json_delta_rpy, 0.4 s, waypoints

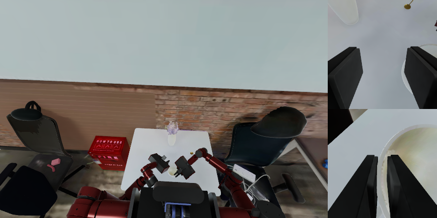R 303 -55 74, -32 55 -77, 80 59 9, 8. L 394 39 137, 53 -49 -69, -67 -74 2, 42. Camera -52 46 1213, 69 2 -72, 5 -100 1

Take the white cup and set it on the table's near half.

{"right": {"position": {"x": -0.1, "y": 0.0, "z": -0.3}, "rotation": {"roll": 0.0, "pitch": 0.0, "yaw": 0.1}, "grip": 0.00}, "left": {"position": {"x": -53.2, "y": -2.6, "z": -12.6}, "rotation": {"roll": 1.4, "pitch": 7.9, "yaw": -4.7}, "grip": 0.51}}
